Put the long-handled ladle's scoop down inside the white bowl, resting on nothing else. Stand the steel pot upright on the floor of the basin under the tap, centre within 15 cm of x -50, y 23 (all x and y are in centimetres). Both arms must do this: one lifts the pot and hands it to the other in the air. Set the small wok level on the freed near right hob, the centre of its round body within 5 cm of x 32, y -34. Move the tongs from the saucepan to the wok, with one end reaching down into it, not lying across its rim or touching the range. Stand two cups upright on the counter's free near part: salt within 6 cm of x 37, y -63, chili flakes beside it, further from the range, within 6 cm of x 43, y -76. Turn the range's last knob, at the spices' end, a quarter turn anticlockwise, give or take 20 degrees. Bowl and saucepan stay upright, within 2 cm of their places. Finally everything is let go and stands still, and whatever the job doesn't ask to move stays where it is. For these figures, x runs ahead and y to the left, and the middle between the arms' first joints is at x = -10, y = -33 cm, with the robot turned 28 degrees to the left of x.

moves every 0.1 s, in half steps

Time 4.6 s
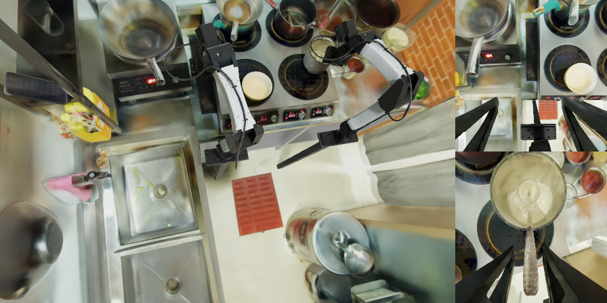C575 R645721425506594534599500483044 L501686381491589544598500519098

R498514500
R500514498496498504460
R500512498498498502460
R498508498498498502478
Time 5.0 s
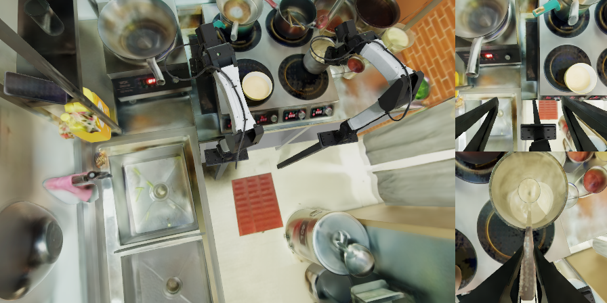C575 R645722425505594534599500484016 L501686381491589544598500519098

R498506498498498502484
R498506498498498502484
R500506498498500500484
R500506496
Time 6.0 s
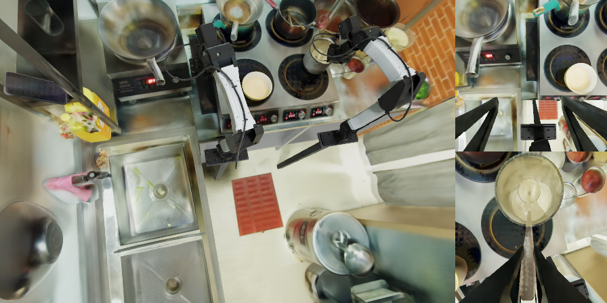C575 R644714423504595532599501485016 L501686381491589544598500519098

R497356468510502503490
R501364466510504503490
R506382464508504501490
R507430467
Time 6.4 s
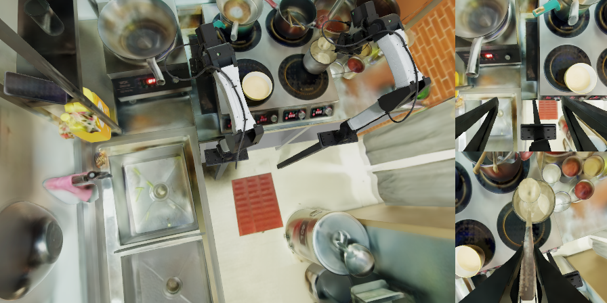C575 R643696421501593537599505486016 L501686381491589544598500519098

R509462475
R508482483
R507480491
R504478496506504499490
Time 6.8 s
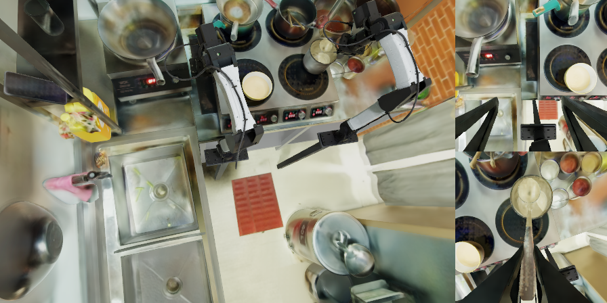C575 R644695418502594534599503485016 L501686381491589544598500519098

R502478500508504499490
R502478502508504499490
R504482502506502499490
R506488503
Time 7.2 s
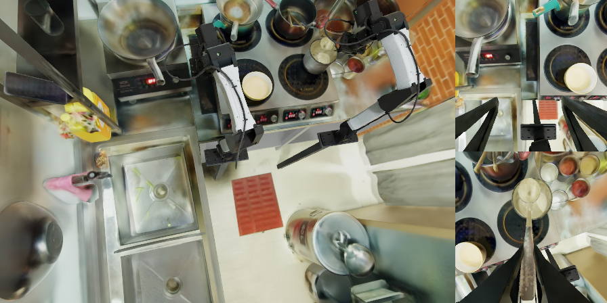C575 R643692418502593536599504485016 L501686381491589544598500519098

R506496501
R504498500
hold
hold
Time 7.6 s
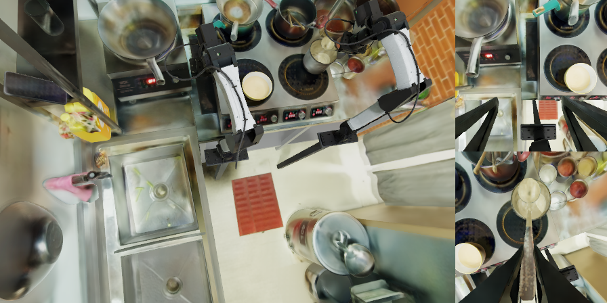C575 R644692418503593537599503484016 L501686381491589544598500519098

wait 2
R480486484508494503490
R457472470514488505490
R436466453517480508490
R429468449517478508490
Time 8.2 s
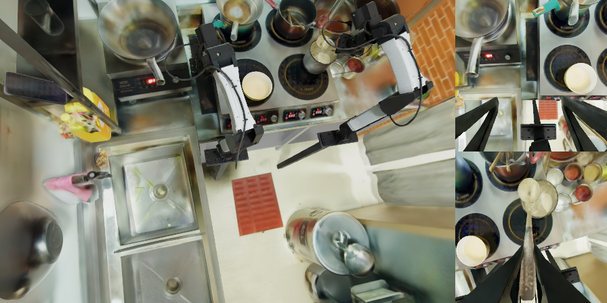C575 R637688413498591542600505493016 L501686381491589544598500519098

R434476453518482506490
R434496457514482503490
R432510459512484503490
R434516459510484503490
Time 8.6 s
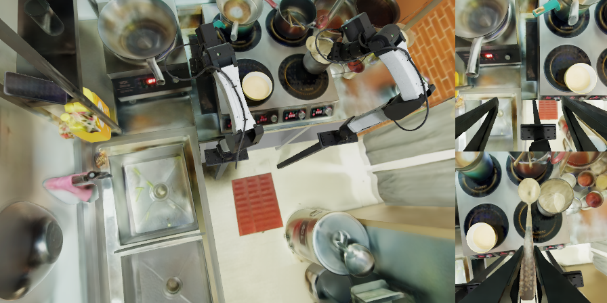C575 R625688404492588546600506507016 L501686381491589544598500519098

R434520461510484503490
R433524463510484503490
R435526463510486503490
R433528463508484503490
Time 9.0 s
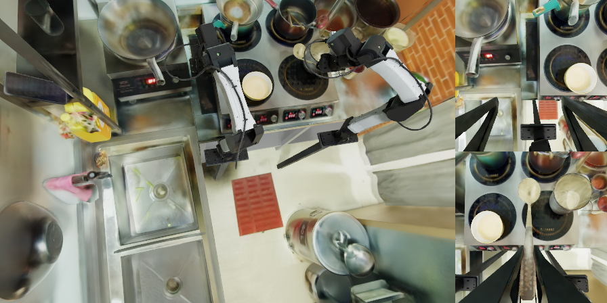C575 R615692396487588546598504519016 L501686381491589544598500519098

R431528463508484503490
R433530465508484501490
R429536463508484501490
R427542465506484499490
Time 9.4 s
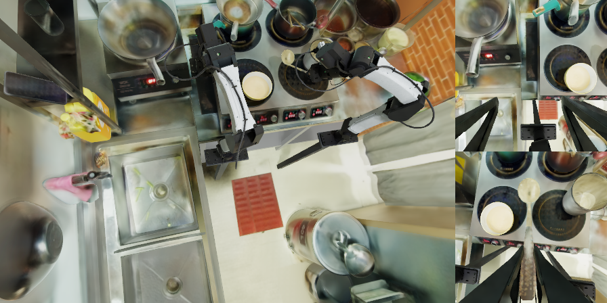C575 R605695388481586547595504531016 L501686381491589544598500519098

R427546465506484497490
R425546464506484497490
R427546463506484499490
R427546463506484499490
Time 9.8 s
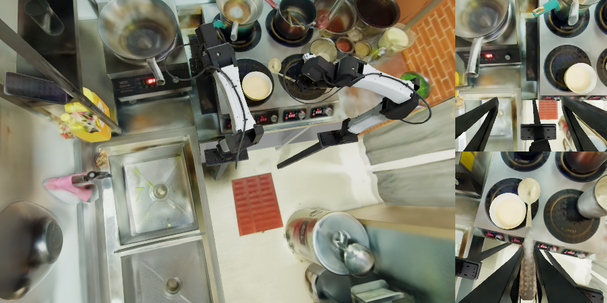C575 R594701380477586546591502541016 L501686381491589544598500519098

R427548463504484498490
R427550463504484496490
R429548463504484496490
R441562470506486499490
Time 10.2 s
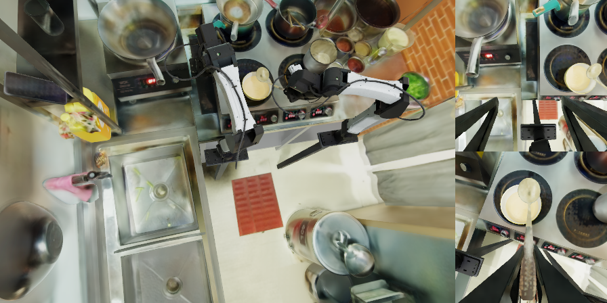C575 R583708373474586544586500550016 L501686381491589544598500519098

R452574477506488501490
R467566489506492501490
R476572498
R480574502
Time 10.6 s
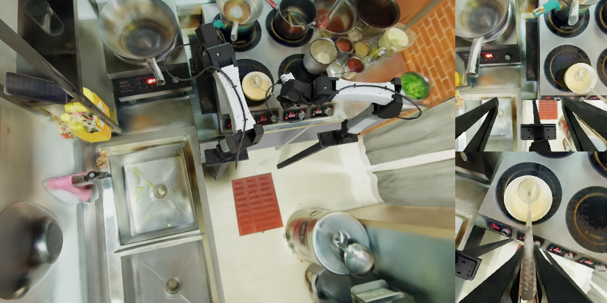C575 R580718371473586544585499553016 L501686381491589544598500519098

R486568503
R488552503
R486536503
R488532501
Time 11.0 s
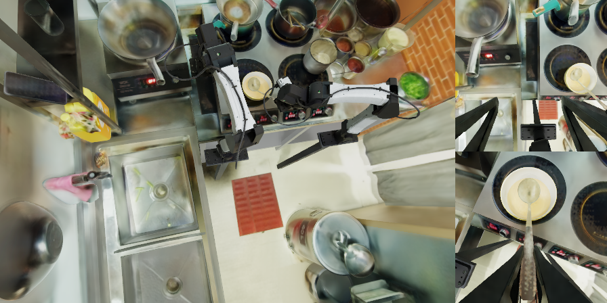C575 R579724371472585544585500553016 L501686381491589544598500519098

R492528501
R496524502
R496520500
R498520500
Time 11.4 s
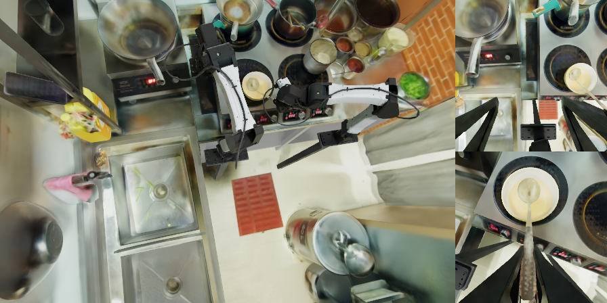C575 R578725371471585544585501553016 L501686381491589544598500519098

R500520500502498496536
R500520500502498496536
R502518498500498496527
R504516496
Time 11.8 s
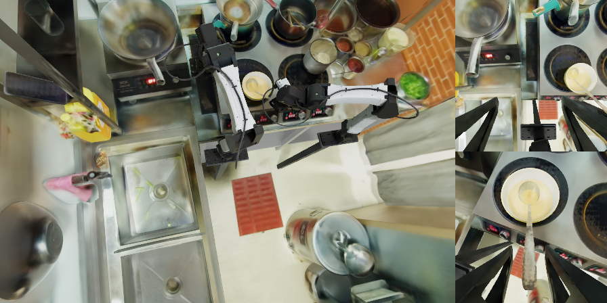C575 R578726371471584546584500554051 L501686381491589544598500519098

R504510496
R502506496
R505492492
R509482487
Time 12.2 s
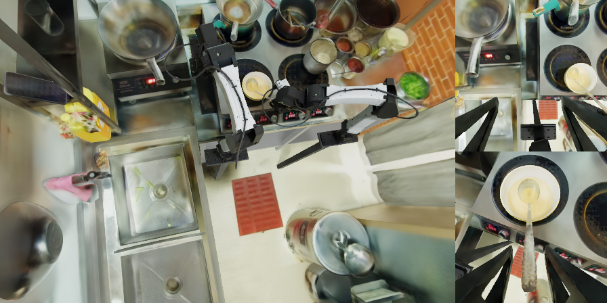C575 R578727371472585545584499554051 L501686381491589544598500519098

R512472481
R514460481
R514448483
R514440485499504506500
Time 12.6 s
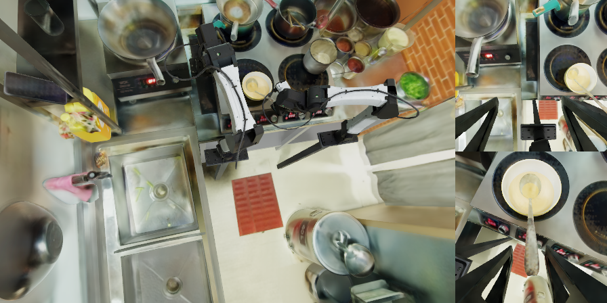C575 R579726368474586544583497556051 L501686381491589544598500519098

R518434484501506506500
R520430484501506506500
R536416486499508506500
R553406489499510506500
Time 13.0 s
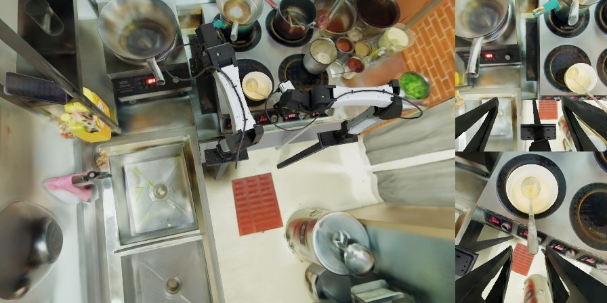C575 R581719364474586544583497556051 L501686381491589544598500519098

R571424517499512506500
R580448542500514504500
R581476558498516502500
R582496567496516498500
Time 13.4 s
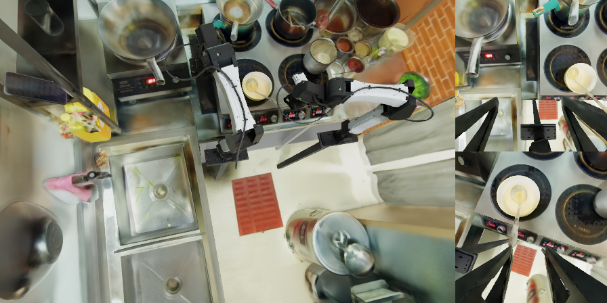C575 R591712371475585547587498549051 L501686381491589544598500519098

R576502560496512498500
R569498553496508502500
R563492551495506506500
R561492552495504508500
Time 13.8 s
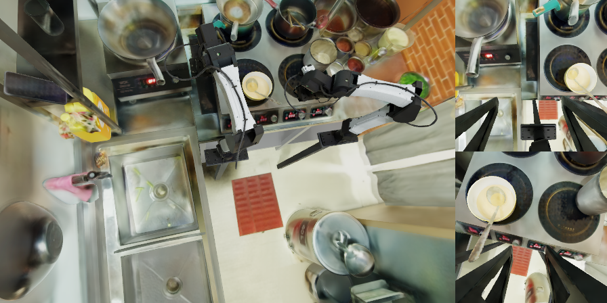C575 R604714381482586548591496542051 L501686381491589544598500519098

R557492550493504507500
R555494550493504507500
R553494550495504508500
R553496550495502508500
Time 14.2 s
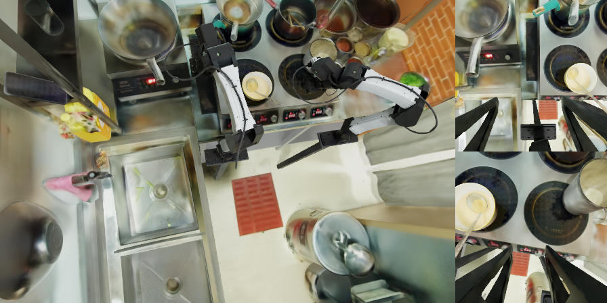C575 R614715391485586548593496536051 L501686381491589544598500519098

R553496550495502508500
R551494551497502508500
R549494549497502508500
R549494549497502510500
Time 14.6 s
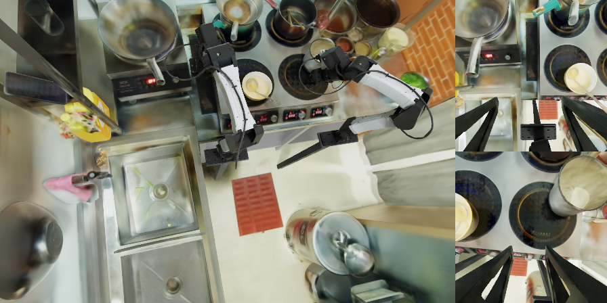C575 R625717401489588547595496530051 L501686381491589544598500519098

R549494551499502510500
R547494551499500510500
R545494551499500510496
R545496553499500508500
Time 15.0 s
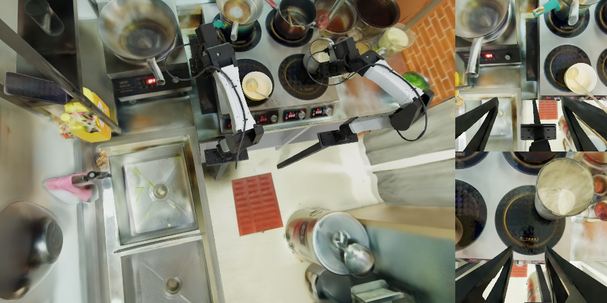C575 R635718411492588547597497524048 L501686381491589544598500519098

R545498555499500508500
R542498559499500508500
R544494563501502510500
R540488564503502510500
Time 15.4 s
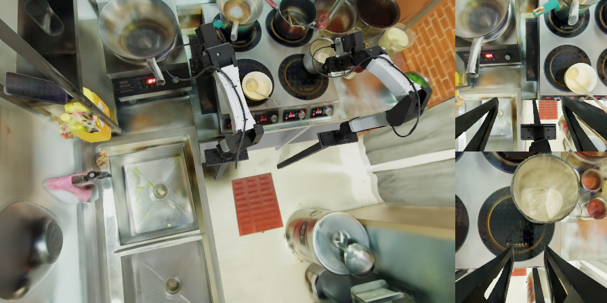C575 R646721419495590544598496519047 L501686381491589544598500519098

R539482568505502511500
R541482570505502511500
R541482570505502511500
R541484569505502509500
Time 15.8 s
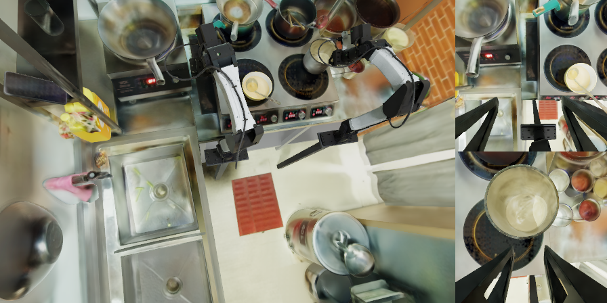C575 R656722429498590543599496513047 L501686381491589544598500519098

R536482562507502509500
R531482555507500509500
R525480549507500509500
R514480538507498509500
